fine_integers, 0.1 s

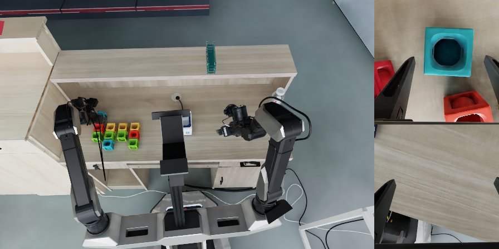R 326 -256 140, 54 18 -82, 22 -97 -6, 106. L 527 408 37, 55 -18 -82, -31 -95 0, 71. Camera -190 -30 1108, 50 -3 -87, -10 -99 -2
32583,-25589,13990,-28675,-2925,-8837,10600,52696,40798,3678,28748,-4604,9108,7128

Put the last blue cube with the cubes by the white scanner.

32583,-25589,13990,-28675,-2925,-8837,10600,53291,40586,3098,28737,-4597,9154,7256
